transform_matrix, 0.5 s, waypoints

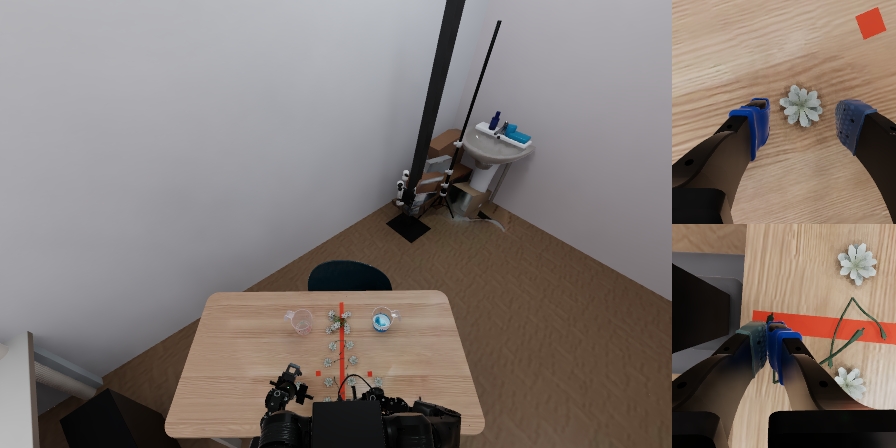R 106 -7 64, -10 49 -86, 99 8 -7, 2. L 225 175 43, 47 -16 -87, -32 -95 0, 45. Camera -94 13 1249, 69 0 -72, -1 -100 -2
right matrix: -0.037 0.995 -0.097 0.106 0.866 0.080 0.494 -0.007 0.500 -0.066 -0.864 0.064; gripper: 0.002
left matrix: 0.821 -0.323 0.471 0.225 -0.282 -0.946 -0.158 0.175 0.497 -0.003 -0.868 0.043; gripper: 0.045

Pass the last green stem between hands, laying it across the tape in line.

right matrix: -0.227 0.969 -0.092 0.098 0.921 0.245 0.303 0.006 0.316 -0.016 -0.949 0.036; gripper: 0.000
left matrix: 0.819 -0.323 0.474 0.227 -0.280 -0.947 -0.160 0.174 0.500 -0.002 -0.866 0.044; gripper: 0.046
